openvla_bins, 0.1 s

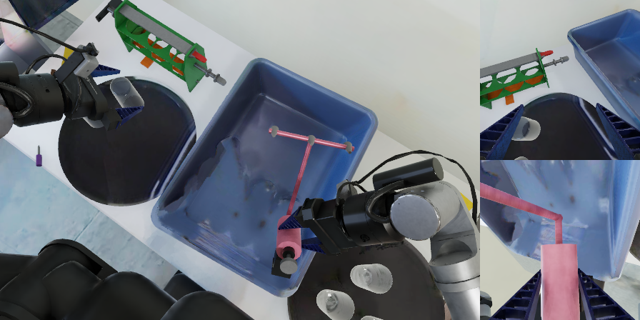R 105 156 717, -60 25 76, 63 73 27, 49. L -246 -154 752, 67 -27 69, 56 80 -22, 103. Camera 935, 0 -27 -96

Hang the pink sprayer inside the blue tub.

108 131 137 100 120 141 16 128 128 128 128 128 128 255
